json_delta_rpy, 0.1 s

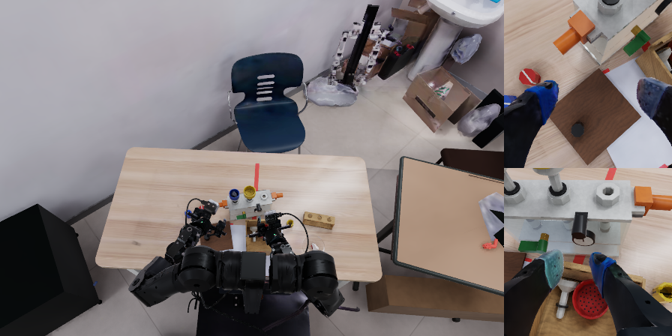R 276 -17 156, 81 33 -48, 32 -94 -10, 23. L 267 167 164, 63 -32 -71, -45 -89 0, 67. Camera -176 15 1324, 50 2 -86, 4 -100 1

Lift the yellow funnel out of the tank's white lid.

{"right": {"position": {"x": 7.9, "y": 5.7, "z": 2.6}, "rotation": {"roll": 0.1, "pitch": -3.4, "yaw": -0.4}, "grip": 0.25}}
